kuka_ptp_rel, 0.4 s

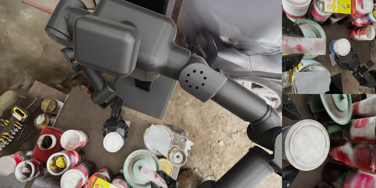R joints 1 -23 56 -110 -33 25 -45, 346 27 88, 76 25 -61, 33 -94 3, 106. L joints -56 79 -63 -104 23 9 -74, 390 297 294, -7 -51 -85, -99 12 0, 45. Camera 226 147 1069, -20 -9 -97, -42 91 0

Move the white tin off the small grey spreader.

R: PTP_REL {A1 -3.24, A2 4.59, A3 -3.86, A4 6.23, A5 -0.41, A6 1.39, A7 2.91}
R: GRIP(75.2)
L: GRIP(27.1)
